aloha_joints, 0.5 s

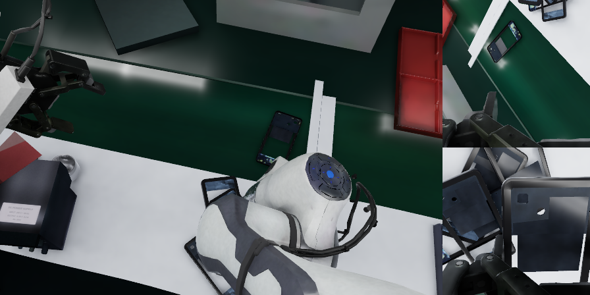R joints 15 -13 29 -156 49 150 -25, 303 10 154, -1 35 -94, -44 84 32, 77. L joints -7 -45 19 -152 -28 119 -20, 382 267 378, 29 -58 -76, -53 57 -63, 88. Camera 75 -27 947, 45 10 -89, 22 -97 0
[-0.114, -0.788, 0.326, -2.653, -0.493, 2.078, -0.353, 1.00, 0.262, -0.229, 0.506, -2.726, 0.856, 2.626, -0.440, 0.87]

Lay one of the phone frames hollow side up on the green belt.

[-0.264, -0.494, 0.472, -2.543, -0.899, 1.911, -0.603, 1.00, 0.291, -0.186, -0.050, -2.602, 1.503, 2.007, -1.709, 0.42]
